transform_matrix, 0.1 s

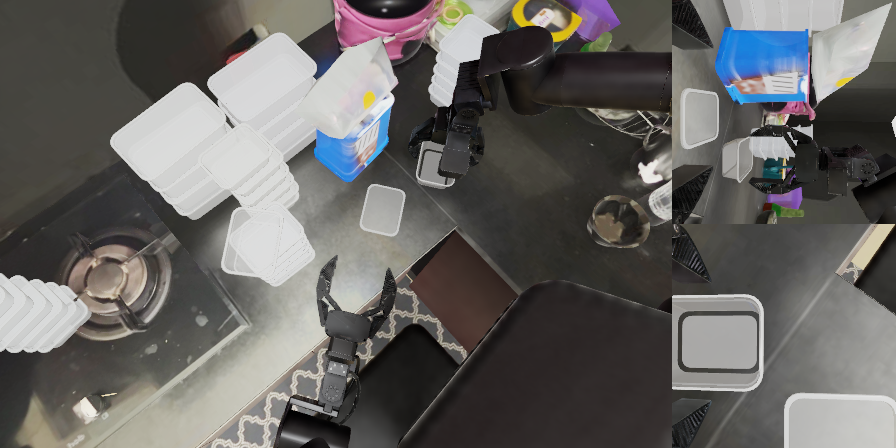R 362 -407 35, 0 1 -100, 82 58 0, 97. L 303 -126 75, 57 -82 0, -82 -57 0, 97. Camera 181 51 891, 24 -21 -95, -66 -75 0
right matrix: -0.577 0.817 -0.004 0.362 0.817 0.577 0.006 -0.407 0.008 0.000 -1.000 0.035; gripper: 0.097
left matrix: 0.004 -0.819 0.574 0.303 0.002 -0.574 -0.819 -0.126 1.000 0.005 -0.001 0.075; gripper: 0.097

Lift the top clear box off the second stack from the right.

right matrix: -0.574 0.819 0.003 0.364 0.819 0.574 0.000 -0.397 -0.002 0.003 -1.000 0.077; gripper: 0.096
left matrix: 0.004 -0.819 0.573 0.303 0.000 -0.573 -0.819 -0.127 1.000 0.003 -0.002 0.075; gripper: 0.098
